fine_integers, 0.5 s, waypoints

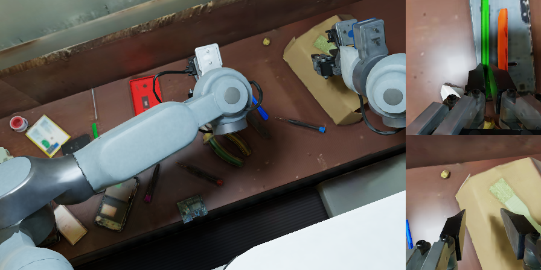R 400 -311 122, 55 -4 -84, -8 -100 0, 39. L 430 -67 33, 34 -4 -94, -9 -100 1, 7. Camera 116 59 1029, 22 -8 -97, -35 -94 0
39959,-31135,12197,29869,-1140,8921,3897,43006,-6677,3303,30667,-1329,5377,707

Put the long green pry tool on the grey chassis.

39945,-31141,12175,29872,-1155,8923,4014,43096,-7193,1900,30786,-1480,5360,365
